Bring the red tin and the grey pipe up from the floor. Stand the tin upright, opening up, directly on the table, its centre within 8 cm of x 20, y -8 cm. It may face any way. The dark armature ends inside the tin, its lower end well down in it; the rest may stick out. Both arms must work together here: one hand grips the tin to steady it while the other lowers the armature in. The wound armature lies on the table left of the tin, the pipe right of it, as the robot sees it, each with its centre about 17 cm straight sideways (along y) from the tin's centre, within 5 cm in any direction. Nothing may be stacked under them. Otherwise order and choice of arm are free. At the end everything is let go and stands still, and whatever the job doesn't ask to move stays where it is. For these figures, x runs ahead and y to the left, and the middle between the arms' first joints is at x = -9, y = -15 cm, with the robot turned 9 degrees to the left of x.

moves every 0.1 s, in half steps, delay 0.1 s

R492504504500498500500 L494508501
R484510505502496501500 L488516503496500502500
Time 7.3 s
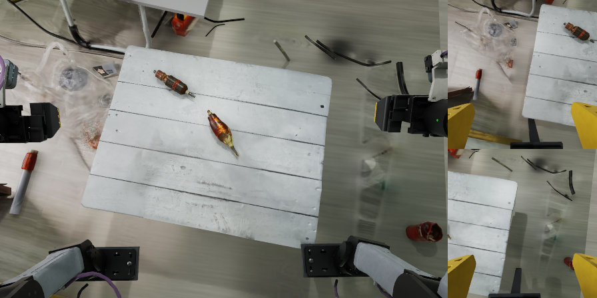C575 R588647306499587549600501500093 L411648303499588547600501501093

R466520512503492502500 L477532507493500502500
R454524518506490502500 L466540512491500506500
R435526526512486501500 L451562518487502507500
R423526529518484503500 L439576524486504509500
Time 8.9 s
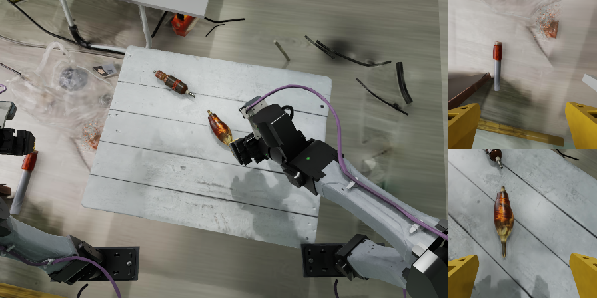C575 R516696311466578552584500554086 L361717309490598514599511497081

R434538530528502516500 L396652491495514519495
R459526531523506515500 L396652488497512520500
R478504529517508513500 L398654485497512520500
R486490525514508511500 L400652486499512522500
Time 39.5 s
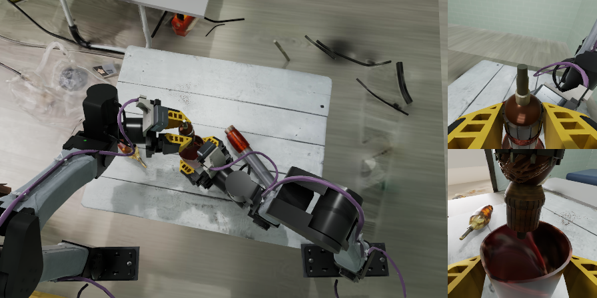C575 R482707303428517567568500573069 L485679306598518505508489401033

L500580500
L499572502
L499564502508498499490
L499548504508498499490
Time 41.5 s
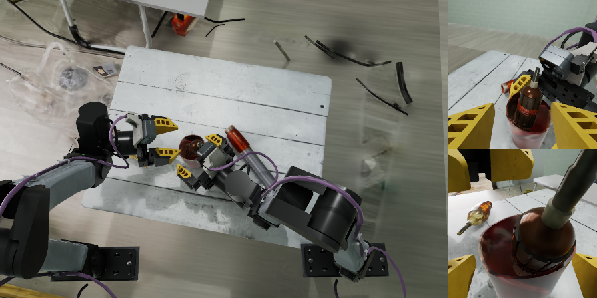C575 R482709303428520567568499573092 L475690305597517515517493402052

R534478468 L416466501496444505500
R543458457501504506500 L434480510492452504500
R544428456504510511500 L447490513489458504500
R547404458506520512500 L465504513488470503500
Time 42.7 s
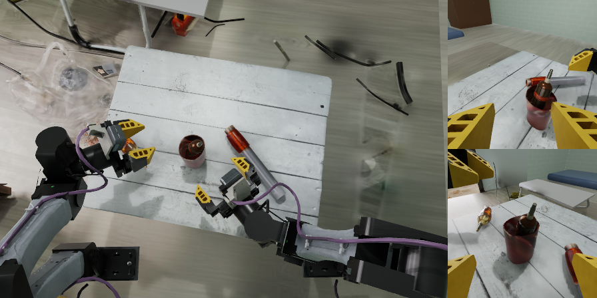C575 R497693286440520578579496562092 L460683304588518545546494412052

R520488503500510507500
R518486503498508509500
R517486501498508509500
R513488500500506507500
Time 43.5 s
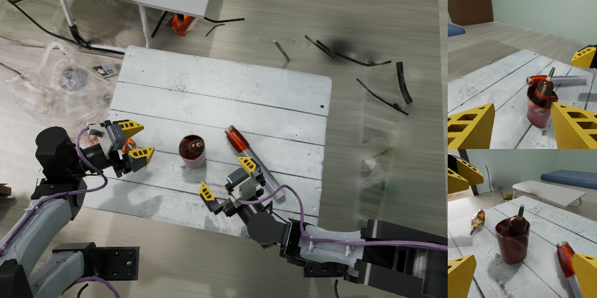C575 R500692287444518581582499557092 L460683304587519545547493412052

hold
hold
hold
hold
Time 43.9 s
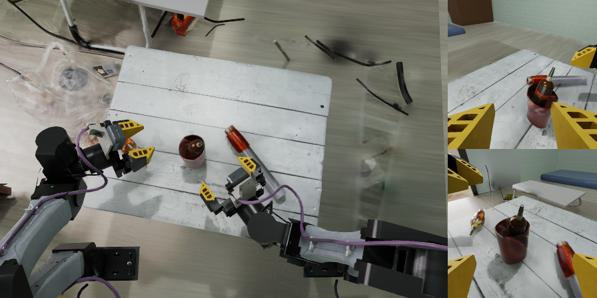C575 R500692287444518581582499557092 L460683304587519545547493412052

hold
hold
hold
hold
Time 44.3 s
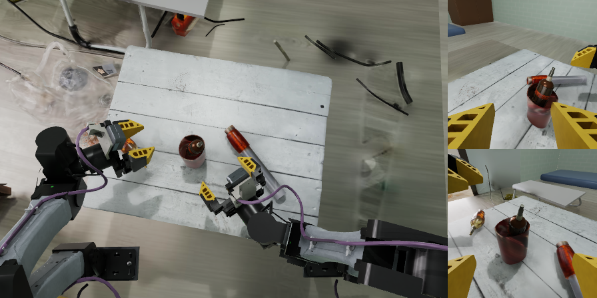C575 R500692287444518581582499557092 L460683304587519545547493412052

hold
hold
hold
hold
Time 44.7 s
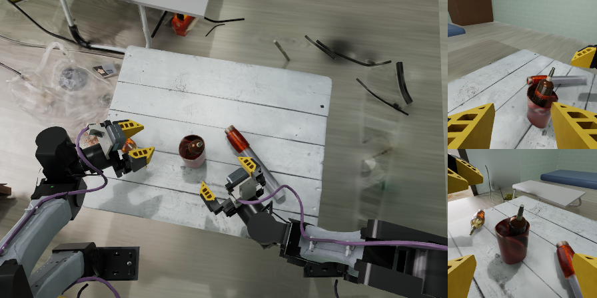C575 R500692287444518581582499557092 L460683304587519545547493412052

done
